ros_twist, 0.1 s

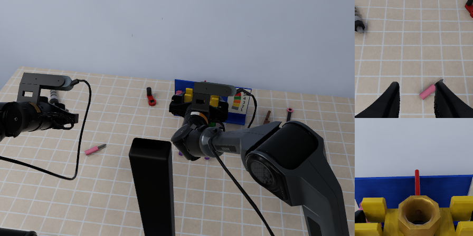R 447 -20 143, 94 -3 -34, -4 -100 -1, 90. L 287 298 206, 72 2 -69, 2 -100 0, 27. Camera -191 -49 766, 67 10 -74, 15 -99 0

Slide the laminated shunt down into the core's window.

right_twist: {linear: {x: -0.003, y: -0.005, z: -0.017}, angular: {x: 0.00, y: 0.00, z: 0.00}}
right_gripper: {position: 0.076}
left_twist: {linear: {x: 0.000, y: 0.000, z: 0.000}, angular: {x: 0.00, y: 0.00, z: 0.00}}
left_gripper: {position: 0.028}
